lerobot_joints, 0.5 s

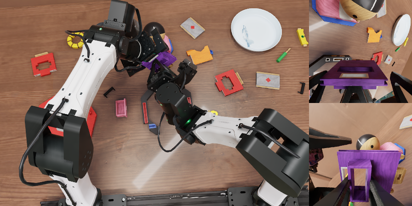R joints 47 106 46 42 33 64, 396 31 147, 96 20 -22, -5 -62 -78, 27. L joints -18 109 91 -47 26 -44, 414 43 164, 23 -55 -80, 28 -75 60, 92. Camera 30 52 850, 33 0 -94, -6 -100 -2
{"right_j1.pos": 46.6, "right_j2.pos": 106.4, "right_j3.pos": 46.2, "right_j4.pos": 42.0, "right_j5.pos": 32.6, "right_j6.pos": 64.0, "right_grip.pos": 29, "left_j1.pos": -17.6, "left_j2.pos": 109.0, "left_j3.pos": 91.4, "left_j4.pos": -47.1, "left_j5.pos": 26.0, "left_j6.pos": -44.0, "left_grip.pos": 99}

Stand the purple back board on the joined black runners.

{"right_j1.pos": 46.6, "right_j2.pos": 106.4, "right_j3.pos": 46.2, "right_j4.pos": 42.0, "right_j5.pos": 31.8, "right_j6.pos": 64.0, "right_grip.pos": 0, "left_j1.pos": -19.0, "left_j2.pos": 111.7, "left_j3.pos": 90.3, "left_j4.pos": -44.7, "left_j5.pos": 25.6, "left_j6.pos": -45.4, "left_grip.pos": 100}
